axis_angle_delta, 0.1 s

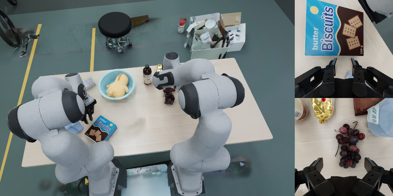R 510 -175 117, 1 -1 -100, -6 -100 1, 85. L 303 353 99, -45 -6 -89, -76 55 34, 28. Camera -154 -32 1176, 49 0 -87, -4 -100 -2

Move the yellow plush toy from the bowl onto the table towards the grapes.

right position: 1.2 3.2 0.9; rotation: 0.25 0.28 -0.93 2.2; gripper: 8.5
left position: 0.0 0.0 0.0; gripper: 2.8
